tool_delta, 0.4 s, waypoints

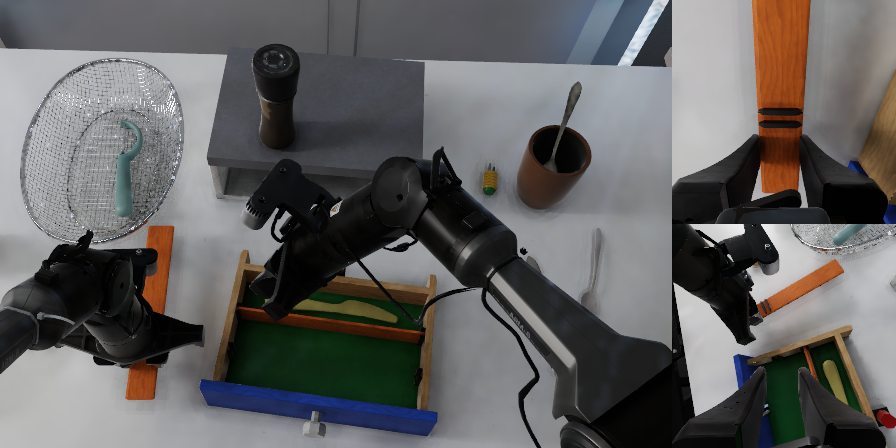R -53 687 315, -61 79 -1, 38 31 87, 27. L -211 820 269, 0 100 -1, 100 0 1, 33. Camera 861, 2 87 48, 100 -3 0

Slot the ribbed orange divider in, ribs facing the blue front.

R501498500500500499499 L503502487496511531467
